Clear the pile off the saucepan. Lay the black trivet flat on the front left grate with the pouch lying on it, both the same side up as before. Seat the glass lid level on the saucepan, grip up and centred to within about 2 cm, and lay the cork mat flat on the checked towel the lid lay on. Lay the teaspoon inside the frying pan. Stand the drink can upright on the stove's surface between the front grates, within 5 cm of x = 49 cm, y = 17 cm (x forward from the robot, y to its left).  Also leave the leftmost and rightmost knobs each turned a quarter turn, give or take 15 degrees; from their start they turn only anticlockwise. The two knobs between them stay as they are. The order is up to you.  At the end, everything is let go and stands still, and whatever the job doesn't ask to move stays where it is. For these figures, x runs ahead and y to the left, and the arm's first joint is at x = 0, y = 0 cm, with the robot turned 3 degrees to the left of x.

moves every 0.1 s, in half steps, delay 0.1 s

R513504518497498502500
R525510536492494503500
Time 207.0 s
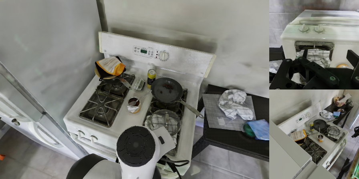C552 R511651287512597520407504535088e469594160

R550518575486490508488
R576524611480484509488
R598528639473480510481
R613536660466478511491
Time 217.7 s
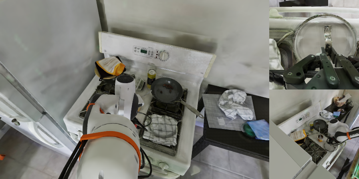C552 R487693334495599486406500535016e488574236

R500508507504500499529
R502506506506500501529
R502506506507500500528
R501508504504500499519
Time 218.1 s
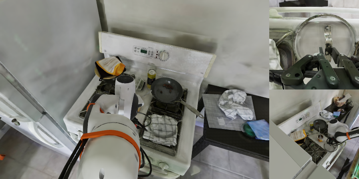C552 R487693334495599486407500535026e488574236

R501486502504500499510
R501462502
R480428492506494498500
R457398481506486498500
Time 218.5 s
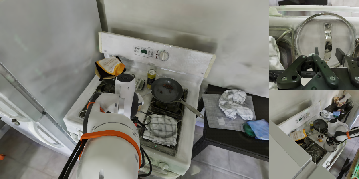C552 R487691336495599488407499536045e488574235

R410434463512472499500
R371480449514460500500
R345530436516452498500
R339562432518448497500
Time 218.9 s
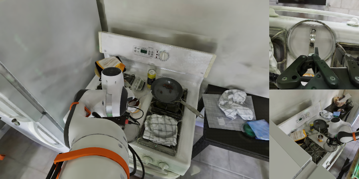C552 R473680334496600491403498524045e485572228

R345578436527452496494
R351582441531458495494
R359588453546474492495
R369592460557488487500
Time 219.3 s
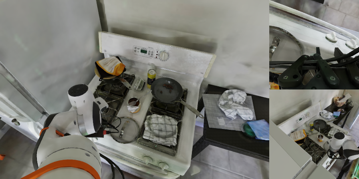C552 R446690327498600501400498502038e481572224

R414570468546494489500
R441562478540502491500
R456552490539508497500
R463552499539514497500
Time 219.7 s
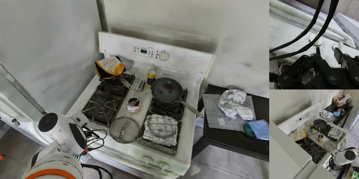C552 R431699323505597524400505501038e478572224

R457556494537514501500
R460550489528510505500
R456552487527512503500
R455546495528512505500
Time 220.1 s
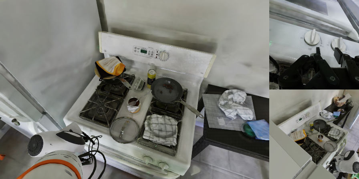C552 R427704324512590542401507512038e477573230

R447556498537518501500
R450552499534516500500
R439560497539520499500
R433566496540522498500
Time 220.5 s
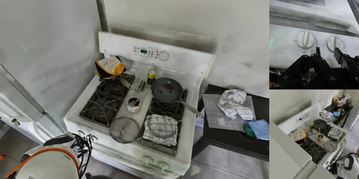C552 R423708325517582555403505522038e475575236

R439562494536518499500
R444562490527512500500
R463550489514504500500
R480538492
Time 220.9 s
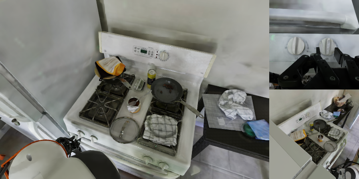C552 R415714326526567569407499536038e469581248

R489528491
R493520490499494498500
R495518486498492497500
R496520483498492497500
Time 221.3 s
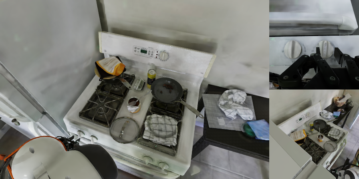C552 R413716327527566570408498538038e467583252

R497520482498492497500
R497522482496492498500
R496522481496490498500
R496522481496490498500
R496522481496490498500
R496522481496490498500
R496522481496490498500
R499520481496492498500
R500516483496494498500
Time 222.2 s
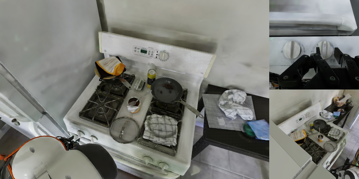C552 R413717327527566571407498537038e467583252

R500508490
R501504494
R500502497
hold
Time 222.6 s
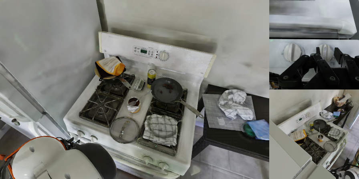C552 R413718325526566570407499536038e467584253

R500502497
R500502497
R500502497
R500502497
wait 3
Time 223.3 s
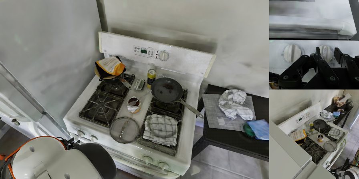C552 R413719325526567570406499535038e467584253

R502496499
R502496499
R509500516
R514506534
R518510543
R516514547
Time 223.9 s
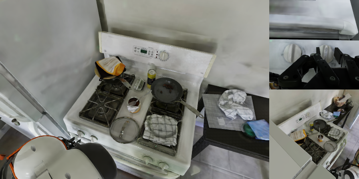C552 R414719326525566570406499535038e467584253

R508512536498502501462
R500512524498502501462
R493508515498502501465
R498508511497502500475
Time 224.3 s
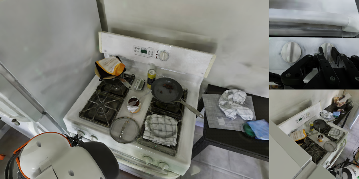C552 R416720331525566571406499534022e467584254

R504508509499502498482
R504508509499502498482
R504508509499502498482
R504508509
R504508509
R504508509
R504508509
R504508509
R504508509
R504508509
R504508509
R504508509496500488490
R506508508497498478490
R506508508495494462490
